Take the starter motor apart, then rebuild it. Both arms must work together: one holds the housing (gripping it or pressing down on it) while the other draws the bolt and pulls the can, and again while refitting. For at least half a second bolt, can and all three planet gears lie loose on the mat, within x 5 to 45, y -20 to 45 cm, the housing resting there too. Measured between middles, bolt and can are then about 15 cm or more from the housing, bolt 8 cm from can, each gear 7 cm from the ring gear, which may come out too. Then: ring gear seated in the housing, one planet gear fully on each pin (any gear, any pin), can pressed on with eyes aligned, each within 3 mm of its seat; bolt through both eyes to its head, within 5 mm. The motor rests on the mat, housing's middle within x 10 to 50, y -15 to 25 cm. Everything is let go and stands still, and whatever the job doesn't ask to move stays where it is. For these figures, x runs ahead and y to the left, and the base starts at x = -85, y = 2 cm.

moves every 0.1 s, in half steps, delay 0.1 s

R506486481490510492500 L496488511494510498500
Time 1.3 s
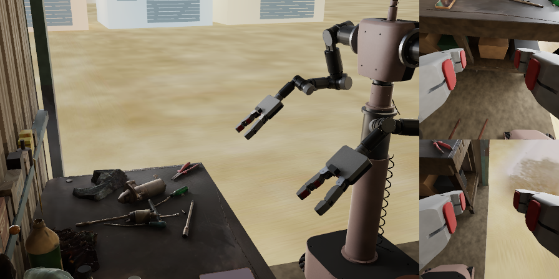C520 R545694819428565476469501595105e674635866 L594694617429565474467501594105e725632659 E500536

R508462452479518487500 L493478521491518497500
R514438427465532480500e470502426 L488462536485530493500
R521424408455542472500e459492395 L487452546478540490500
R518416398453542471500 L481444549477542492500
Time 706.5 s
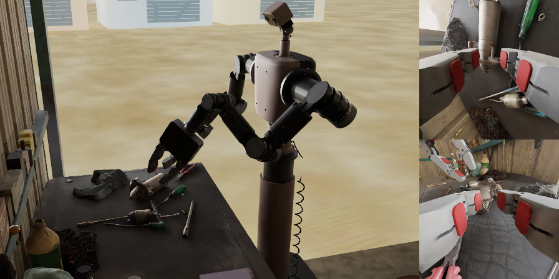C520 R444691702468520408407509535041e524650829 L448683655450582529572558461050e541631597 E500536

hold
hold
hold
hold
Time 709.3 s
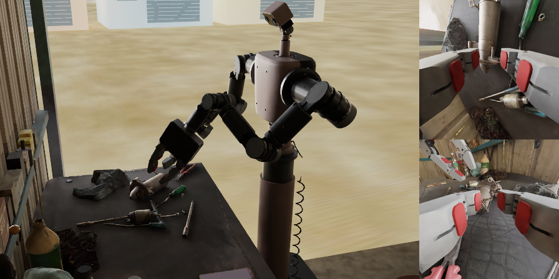C520 R444691702468520408407509535041e524650829 L448683655450582529572558461050e541631597 E500536

hold
hold
hold
hold
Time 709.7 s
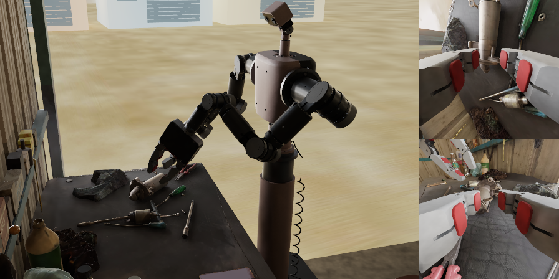C520 R444691703468520408407509535042e524650829 L448683655450582529572558461050e541631597 E500536

hold
hold
hold
hold
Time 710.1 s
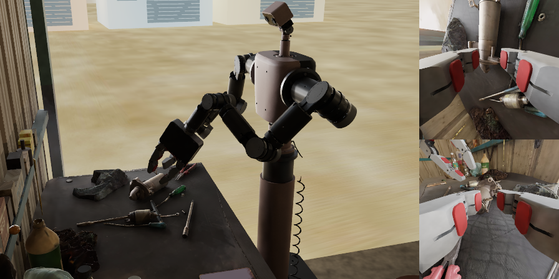C520 R444691703468520408407509535038e524650829 L448683655450582529572558461050e541631597 E500536

hold
R500500500500500500505
R500500500500500500505
hold
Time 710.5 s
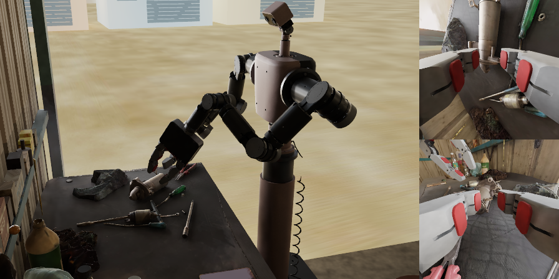C520 R443691703468520408407509535041e524650829 L448683655450582529572558461050e541631597 E500536

hold
hold
hold
hold
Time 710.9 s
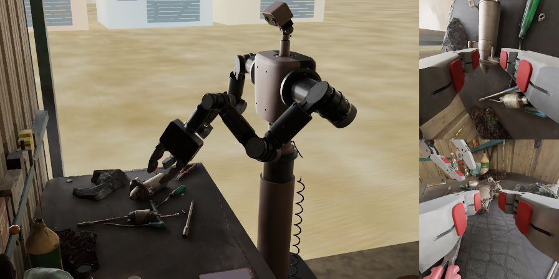C520 R443691703468520408407509535043e524650829 L448683655450582529572558461050e541631597 E500536

done
